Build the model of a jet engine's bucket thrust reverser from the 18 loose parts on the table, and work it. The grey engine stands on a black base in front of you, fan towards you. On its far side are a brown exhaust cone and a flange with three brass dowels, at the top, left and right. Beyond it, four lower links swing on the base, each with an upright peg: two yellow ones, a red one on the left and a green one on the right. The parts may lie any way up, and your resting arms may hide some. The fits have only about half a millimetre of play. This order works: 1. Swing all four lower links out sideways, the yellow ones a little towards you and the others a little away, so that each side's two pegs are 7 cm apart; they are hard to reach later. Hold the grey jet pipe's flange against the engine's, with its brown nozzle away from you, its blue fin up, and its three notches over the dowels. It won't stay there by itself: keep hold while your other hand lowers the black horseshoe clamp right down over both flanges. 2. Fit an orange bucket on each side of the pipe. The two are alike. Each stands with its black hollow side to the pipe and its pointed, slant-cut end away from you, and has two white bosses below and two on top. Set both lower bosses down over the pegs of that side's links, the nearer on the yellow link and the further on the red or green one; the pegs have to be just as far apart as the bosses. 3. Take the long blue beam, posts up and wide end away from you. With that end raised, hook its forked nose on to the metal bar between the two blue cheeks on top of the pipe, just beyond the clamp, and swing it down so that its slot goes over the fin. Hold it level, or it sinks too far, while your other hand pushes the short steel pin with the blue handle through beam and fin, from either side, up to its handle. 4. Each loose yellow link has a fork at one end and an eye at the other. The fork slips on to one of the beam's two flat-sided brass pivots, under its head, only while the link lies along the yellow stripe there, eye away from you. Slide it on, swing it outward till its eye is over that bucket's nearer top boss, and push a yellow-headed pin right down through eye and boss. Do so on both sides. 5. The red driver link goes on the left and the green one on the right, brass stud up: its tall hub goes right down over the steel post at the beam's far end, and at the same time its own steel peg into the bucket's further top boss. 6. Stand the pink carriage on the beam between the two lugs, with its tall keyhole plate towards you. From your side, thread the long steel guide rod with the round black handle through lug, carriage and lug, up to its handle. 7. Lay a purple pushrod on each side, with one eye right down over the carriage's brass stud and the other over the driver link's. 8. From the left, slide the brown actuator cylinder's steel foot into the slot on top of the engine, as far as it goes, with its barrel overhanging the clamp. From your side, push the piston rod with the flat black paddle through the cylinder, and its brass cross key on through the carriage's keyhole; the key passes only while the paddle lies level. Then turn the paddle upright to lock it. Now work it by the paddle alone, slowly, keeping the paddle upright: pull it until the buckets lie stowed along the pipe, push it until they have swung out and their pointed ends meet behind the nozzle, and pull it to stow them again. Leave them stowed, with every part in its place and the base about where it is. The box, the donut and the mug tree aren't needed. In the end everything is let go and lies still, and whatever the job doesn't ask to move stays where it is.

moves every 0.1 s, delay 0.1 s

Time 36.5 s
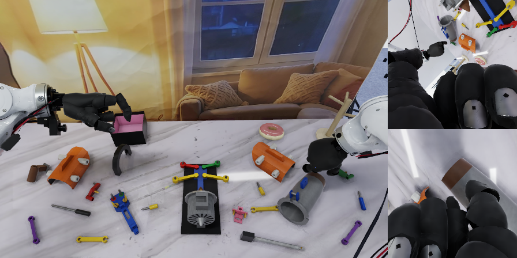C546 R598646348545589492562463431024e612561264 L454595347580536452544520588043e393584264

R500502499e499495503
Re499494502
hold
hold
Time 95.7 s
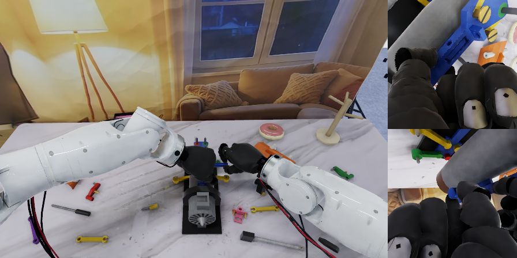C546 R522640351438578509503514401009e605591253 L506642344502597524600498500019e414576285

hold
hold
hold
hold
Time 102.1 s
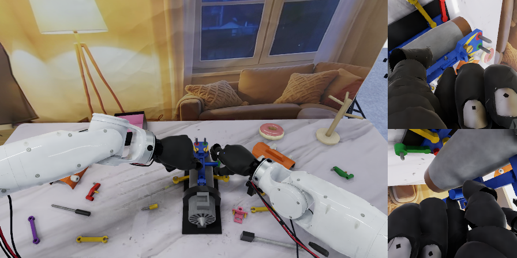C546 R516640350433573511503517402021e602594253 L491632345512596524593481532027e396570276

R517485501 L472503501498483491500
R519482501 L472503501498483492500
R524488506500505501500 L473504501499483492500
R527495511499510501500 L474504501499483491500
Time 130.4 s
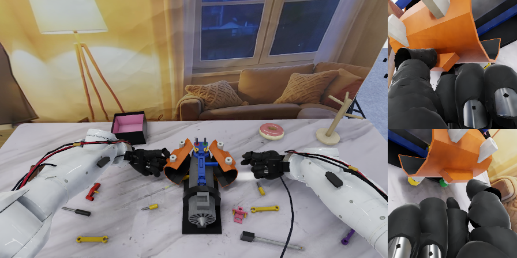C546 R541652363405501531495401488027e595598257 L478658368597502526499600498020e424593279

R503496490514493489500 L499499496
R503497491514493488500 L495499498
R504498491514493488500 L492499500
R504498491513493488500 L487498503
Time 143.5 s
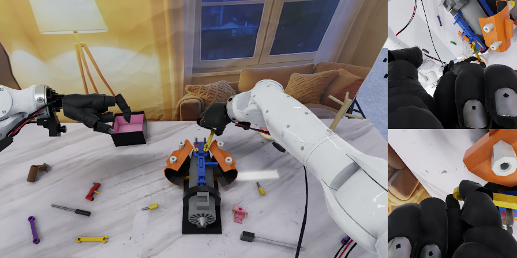C546 R515637384499600504555504417013e570581287 L454595346580536452543520588042e388576263

R501501499
R502501499
R502502499
R502502500
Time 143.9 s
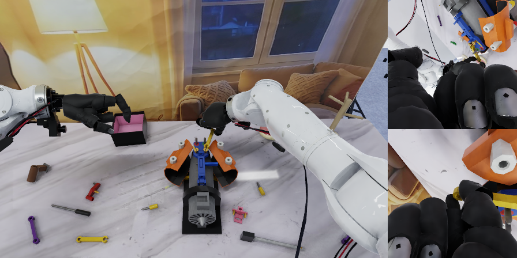C546 R515637384499600504555504417013e570581287 L454595346580536452543520588042e388576263

R502501500
hold
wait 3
R500501499500501500491
R500503499
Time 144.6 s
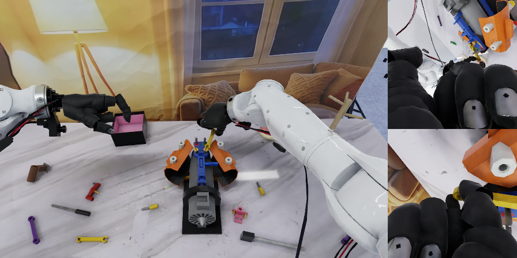C546 R515637384500600504555504416013e570581287 L454595346580536452543520588042e388576263

R500503498
R500501498
R499501496
R499501496
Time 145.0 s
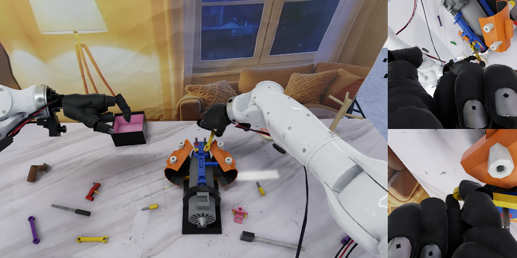C546 R515638383500600504554504416013e571582286 L454595346580536452543520588042e388576263

R499501496
R499501496
R499501497
R500501499
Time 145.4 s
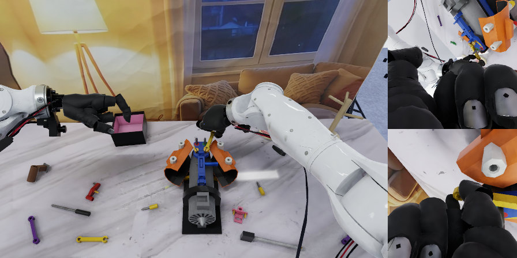C546 R514638381500600504555504416013e572582285 L454595346580536452543520588042e388576263

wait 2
R501501500
R501501499
R501501498
R500501497
R499501496
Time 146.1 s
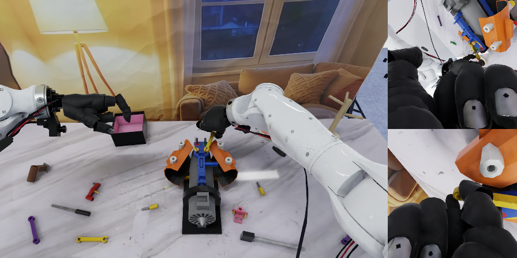C546 R515638381499600504554504416013e573583285 L454595346580536452543520588042e388576263

R499501496
R499501496
R499501496
R499501498
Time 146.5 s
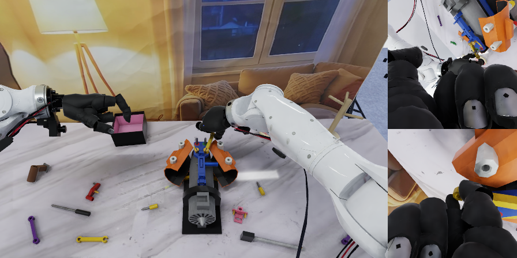C546 R514638380499600504554504416013e574584284 L454595346580536452543520588042e388576263

hold
hold
hold
R502500498501505500491
R505499497502509499491
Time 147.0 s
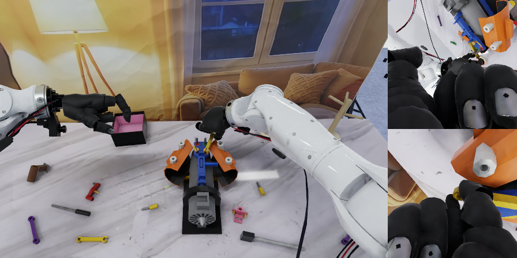C546 R514638380500600504553504415013e575584284 L454595346580536452543520588042e388576263

R506500495501510500491
R505499495501510500491
R504499496501509500491
R504500495500509500491
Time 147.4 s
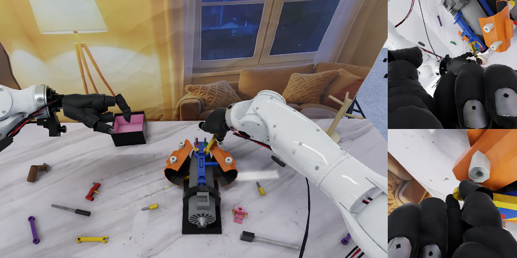C546 R517638378501600506538505408013e578588280 L454595346580536452543520588042e388576263

R505500495500510500491
R503500496500507500491
R501500498
hold
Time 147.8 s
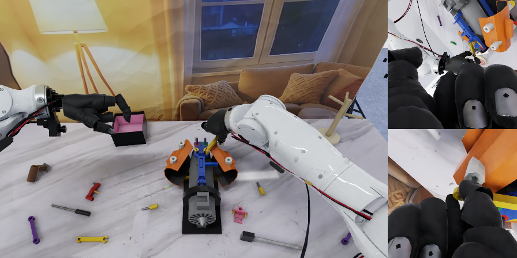C546 R519638377502600506529505404013e580590278 L454595346580536452543520588042e388576263

hold
hold
R502500497500505500491
R505500495500510500491
R507499493500515501491
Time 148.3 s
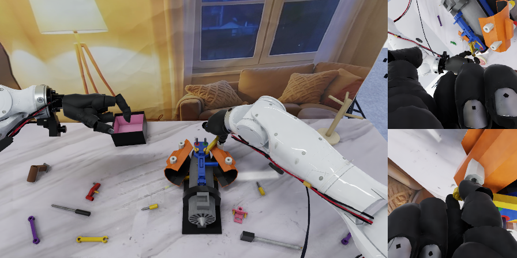C546 R520638377502600506524505403013e580591277 L454595346580536452543520588042e388576263

R508499491500518501491
R507499490500518500491
R505499490500518500491
R504500489500518500491
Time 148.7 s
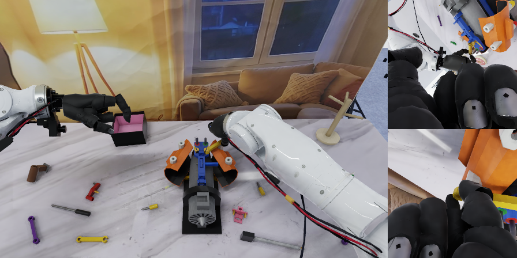C546 R523638374504600505498505400013e581594274 L454595346580536452543520588042e388576263

R504500489501518501491
R503500488501518501491
R503500488500518500491
R502500488500518500491
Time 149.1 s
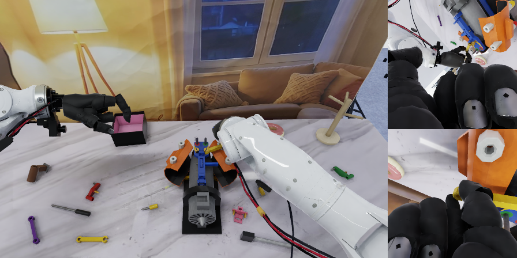C546 R526638369505600504470505405013e579597272 L454595346580536452543520588042e388576263

R501500488500518500491
R500500488500518500491
R499500488500518500491
R499500488500518500491
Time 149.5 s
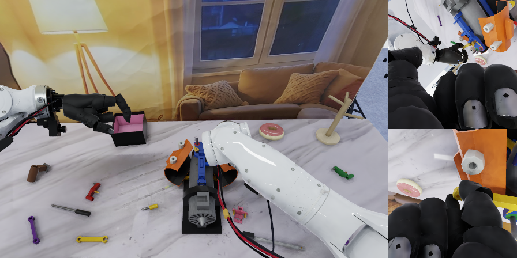C546 R527638364506600503443506418013e573599273 L454595346580536452543520588042e388576263

R498500488500518500491e478508500
R498500493499510500491e480512495
R497502493499509502491
R499501493500511501491
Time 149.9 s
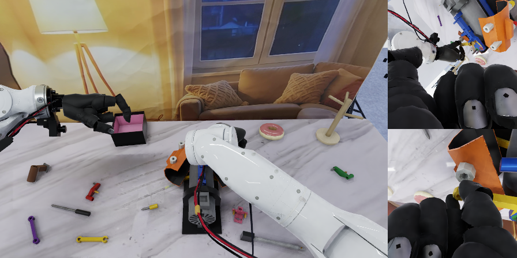C546 R527638360507600502429506429013e567601273 L454595346580536452543520588042e388576263

R497500493500511501491
R497500496499507500491e481510494
R497500496500507500491e476513490
R497503492499511502491
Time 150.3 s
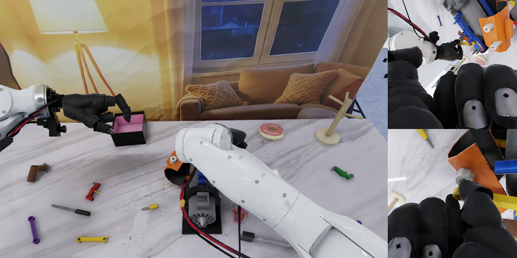C546 R527637358507600501421507439013e562602273 L454595346580536452543520588042e388576263

R497501493499510501491
R497500497500505501491
R498503498
hold
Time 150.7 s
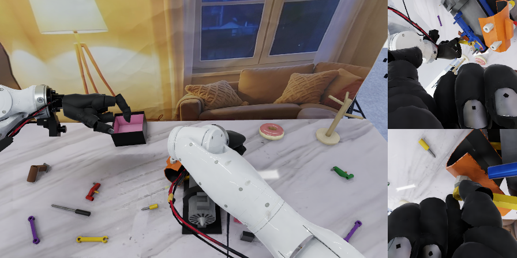C546 R526638356506600500415506448013e554606270 L454595346580536452543520588042e388576263

hold
hold
R499500500500500500518
R499500500500500500518
R499500500500500500512
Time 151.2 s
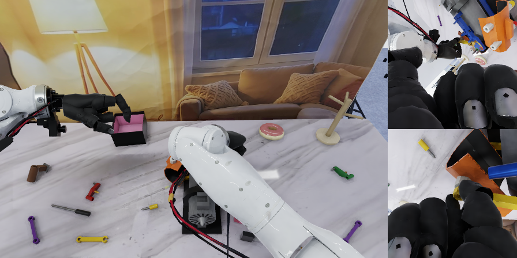C546 R526638356506600500415505448022e554606270 L454595346580536452543520588042e388576263

hold
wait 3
R500499500
R501498499
R501498497e490508490
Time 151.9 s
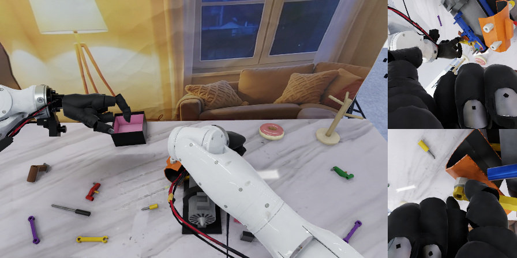C546 R526638356506600500415505448024e553606269 L454595346580536452543520588042e388576263

R502498496e487511486
R500498495
R501494498
R500488500e485503494
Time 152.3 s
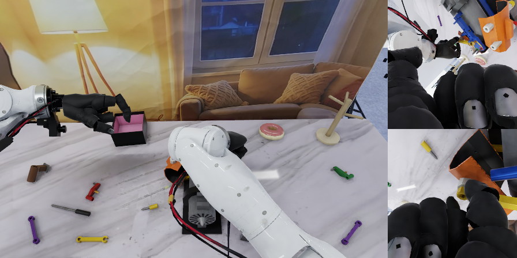C546 R527637354506600500415505448024e550609266 L454595346580536452543520588042e388576263

R499485501e480504492
R497483499
R499480499
R502485500501495499500e490504491
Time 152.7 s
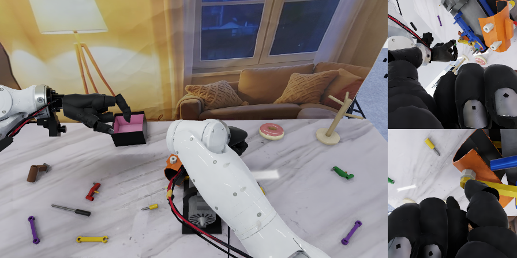C546 R526630354507600499415505448024e545610263 L454595346580536452543520588042e388576263

R505493500502491498500e493511482
R509505495501487498500
R511506494502484496500
R515504494503483494500e521515474
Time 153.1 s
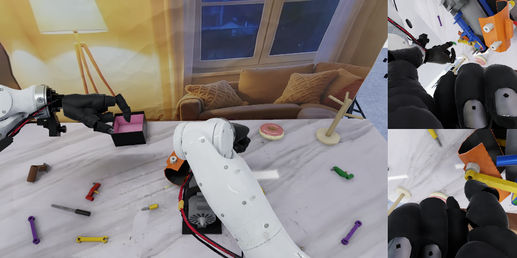C546 R529628354511599504426510433024e547613258 L454595346580536452543520588042e388576263

R513505494503482494500e521513474
R513507494502482495500
R514506494503482495500
R514505495503482495500
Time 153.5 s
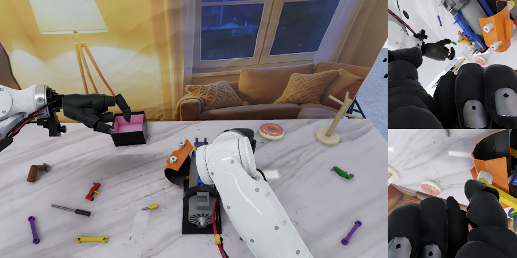C546 R533630352516598512448518416024e558617249 L454595346580536452543520588042e388576263

R515506495503482494500
R515506495503483494500
R514507495503483494500
R513507495503482494500
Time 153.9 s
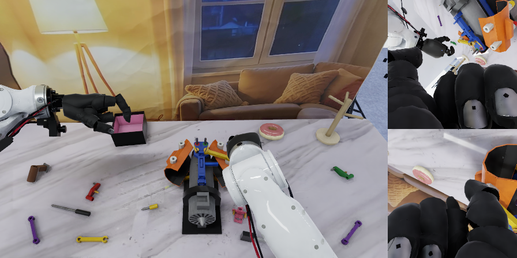C546 R537632351519596519470524408024e570618242 L454595346580536452543520588042e388576263

R514507495502482494500
R515507495502482494500
R514507496503482494500
R514508496503482494500
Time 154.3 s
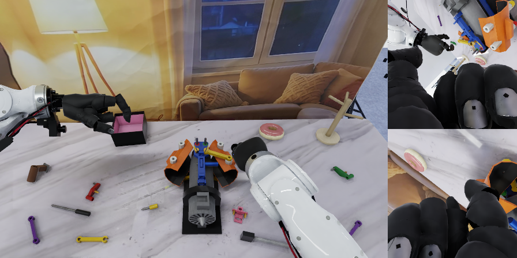C546 R541635349520594528498529404024e583614236 L454595346580536452543520588042e388576263

R513508496503482494500
R514509496502483494500
R514510496502483494500
R513510496502482494500
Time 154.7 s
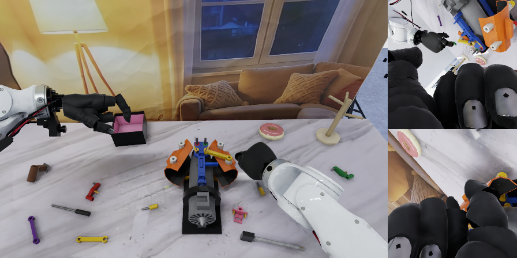C546 R544638348518591538526533409024e595608233 L454595346580536452543520588043e388576263

R513510496502482494500
R513510497503482494500
R512511497503482494500
R512511498502482493500
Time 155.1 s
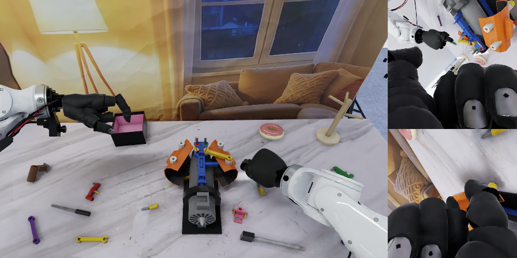C546 R548642346513588546552534421024e604601232 L454595346580536452543520588043e388576263

R511510498502482493500
R511509499502483494500
R511510499502482495500
R510511499502482494500
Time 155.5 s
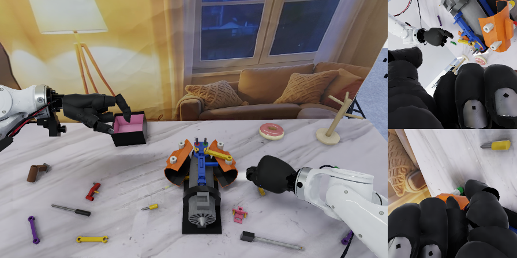C546 R551646345507585552573531439024e608594236 L454595346580536452543520588043e388576263

R510511499503483494500
R509510499503482495500
R509510500502482494500
R509510501502483494500
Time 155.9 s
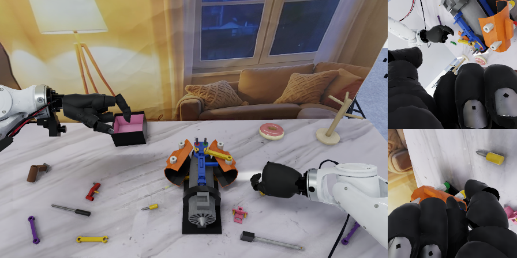C546 R555651343498583556591525466024e610591242 L454595346580536452543520588043e388576263

R507509502503483495500
R507510501503482495500
R506510501503482495500
R506510502502483495500
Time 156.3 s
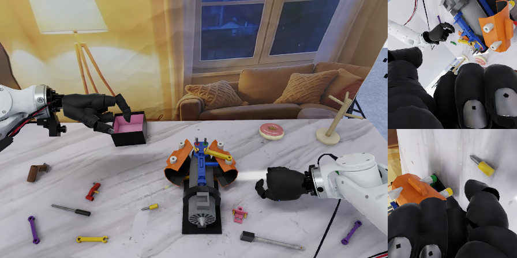C546 R557655343490581558597520489024e608589249 L454595346580536452543520588043e388576263

R505511502502484495500
R503510503501491497500
R502510503
R501509501
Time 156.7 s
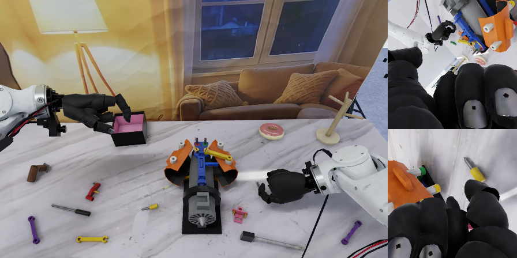C546 R558660343484580557599515506024e604589256 L454595346580536452543520588043e388576263

R501508500
R500507500
R500507500
R500507500
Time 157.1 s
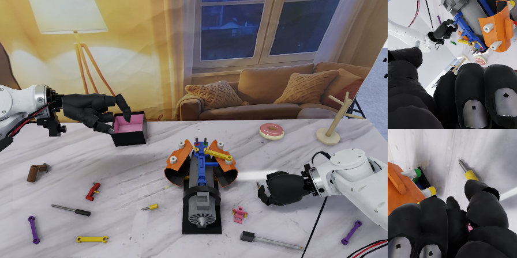C546 R559663343484580557599515506024e603590257 L454595346580536452543520588043e388576263

R500505500
hold
Re502495502
Re502495502
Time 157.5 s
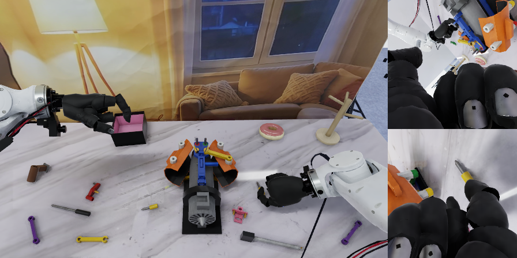C546 R558665343483580557599516506024e602591258 L454595346580536452543520588043e388576263

R502500501
hold
hold
hold
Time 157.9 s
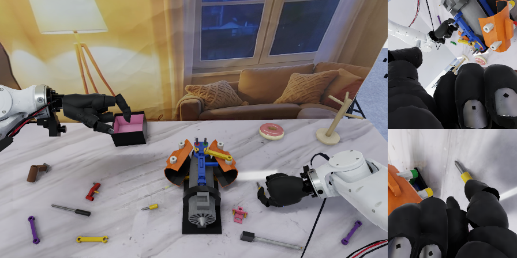C546 R559665344484581557599515507024e602590258 L454595346580536452543520588043e388576263

hold
hold
hold
hold
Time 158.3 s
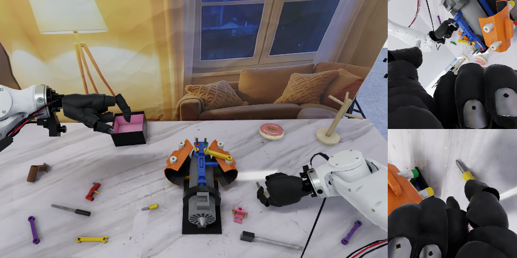C546 R558665344484581557599515507024e602590259 L454595346580536452543520588043e388576263

R500505502502501500500
R499510505503501500500
R497515503
R496515503501500501500
R497512502
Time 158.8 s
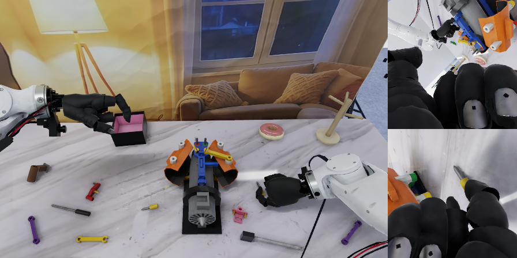C546 R558669346484578560599515506024e599592260 L454595346580536452543520588043e388576263

R498510502
R498508501
R497507501
R498507499500500500491
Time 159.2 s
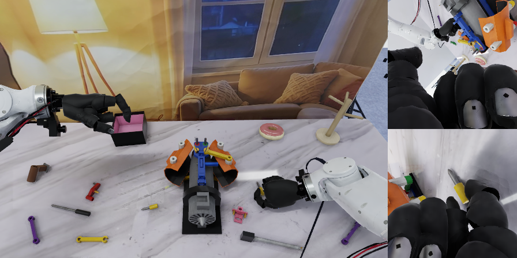C546 R558672346484578560599515506024e597593262 L454595346580536452543520588043e388576263

R498507497500500500491
R499506496
R498505496499500500484
R498504498500500500483
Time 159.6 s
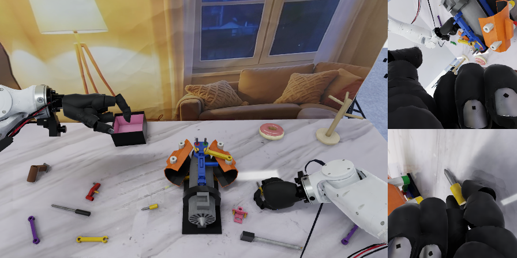C546 R557674346484578561599515506009e596594262 L454595346580536452543520588043e388576263

R499503498
R499502498e501497502
R499502498e501497502
R500503497
